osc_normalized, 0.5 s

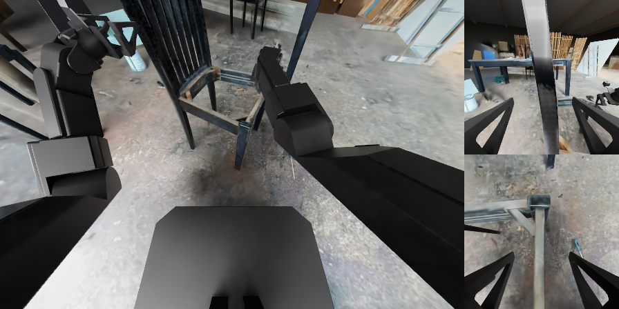R 816 -152 453, 52 -23 -82, -40 -92 0, 90. L 716 333 671, 91 -39 14, -39 -92 0, 99. Base. Camera 218 23 808, 50 -2 -86, 0 -100 2

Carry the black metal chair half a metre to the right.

[0.035, -0.034, -0.126, -0.026, -0.037, -0.005, -0.79, 0.194, -0.086, 0.124, 0.001, -0.029, -0.006, -0.98, 0.002, 0.000, 0.003]
